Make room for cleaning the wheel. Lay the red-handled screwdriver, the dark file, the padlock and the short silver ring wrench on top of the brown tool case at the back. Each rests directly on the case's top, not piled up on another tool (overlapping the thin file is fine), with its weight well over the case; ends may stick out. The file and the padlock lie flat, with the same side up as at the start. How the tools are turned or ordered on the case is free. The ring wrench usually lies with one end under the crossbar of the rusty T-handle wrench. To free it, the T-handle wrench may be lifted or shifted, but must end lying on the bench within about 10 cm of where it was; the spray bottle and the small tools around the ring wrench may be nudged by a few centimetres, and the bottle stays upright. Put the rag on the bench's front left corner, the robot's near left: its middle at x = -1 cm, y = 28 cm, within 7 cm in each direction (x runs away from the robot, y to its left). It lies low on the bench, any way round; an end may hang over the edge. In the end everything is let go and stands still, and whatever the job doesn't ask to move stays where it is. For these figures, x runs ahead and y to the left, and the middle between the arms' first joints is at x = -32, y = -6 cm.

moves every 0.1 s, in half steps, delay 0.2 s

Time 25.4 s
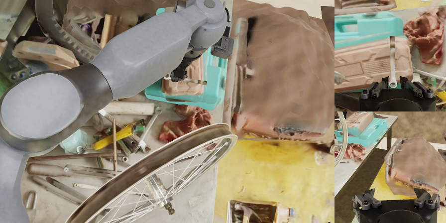C567 R588698263491561579599496514090e564654118 L509693361483598514478511403026e452601290

L433512426474480475500
L438534418474480473500e382478492
L435554410472478475505
L431560408473476479505
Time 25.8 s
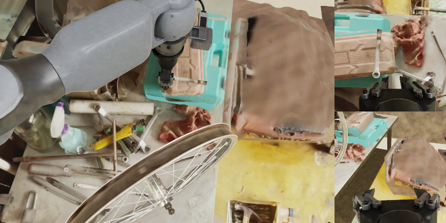C567 R588698263491561579599496514090e564654118 L501693347502600497492497400026e434596289

L438564403475474481508
L448562400475474481505
L458552397477474483507
L466548396478470485505e423500468
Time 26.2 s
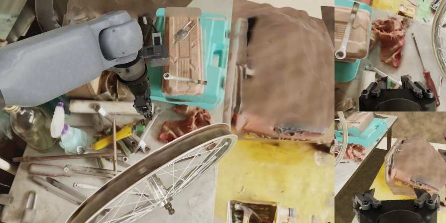C567 R588698263491561579599496514090e564654118 L490704329520596481509479403033e414595285

L476542396480472489500
L485538403484474488500
L499544419489484491500
L507550432492492497500e492508497
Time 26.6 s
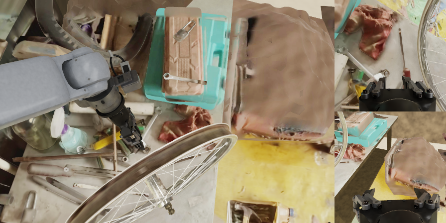C567 R588698263491561579599496514090e564654118 L487711311536590476526466410037e401597280

L511528462e509492505
L496512484
L496502499
L498502498
